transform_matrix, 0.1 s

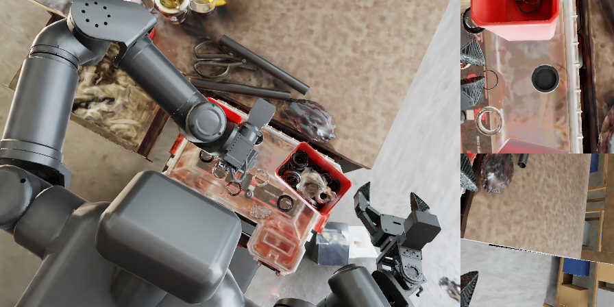R 378 -342 183, 78 21 -58, 27 -96 2, 95. L 259 -9 49, 0 0 -100, -4 -100 0, 15. Camera 148 -50 1061, 12 7 -99, 50 -87 0
right matrix: 0.560 0.266 0.785 0.378 0.169 -0.964 0.206 -0.342 0.811 0.017 -0.585 0.183; gripper: 0.095
left matrix: 0.999 -0.035 -0.003 0.259 -0.035 -0.999 -0.001 -0.009 -0.003 0.001 -1.000 0.049; gripper: 0.015

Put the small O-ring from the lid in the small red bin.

left matrix: 0.999 -0.038 -0.004 0.259 -0.038 -0.999 0.000 -0.008 -0.004 0.000 -1.000 0.042; gripper: 0.016
